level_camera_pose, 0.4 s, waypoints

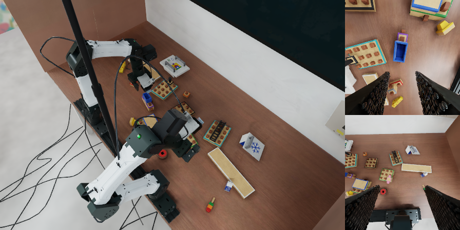R 59 761 438, 54 73 41, 61 -1 -79, 91. L -159 943 868, 4 100 -3, -81 2 -58, 54. Camera 1070, 0 81 59, 100 0 0
R515690359554573541561499421091 L460736467504600497419502442054

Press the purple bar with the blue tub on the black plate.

L463743469500600501411500454053
